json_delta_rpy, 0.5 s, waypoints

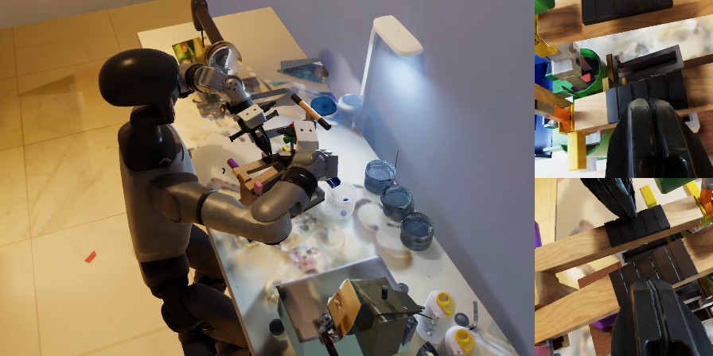R 262 -37 182, -14 73 -67, 96 -6 -27, 0. L 247 36 156, 26 -71 -66, -96 -11 -26, 0. Camera -43 -771 1028, 22 63 -75, 94 -33 0

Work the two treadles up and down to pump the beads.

{"right": {"position": {"x": 1.6, "y": 2.8, "z": 5.4}, "rotation": {"roll": 0.8, "pitch": -1.0, "yaw": 0.0}}, "left": {"position": {"x": -1.9, "y": 0.5, "z": -5.3}, "rotation": {"roll": 0.9, "pitch": 0.6, "yaw": 0.1}}}
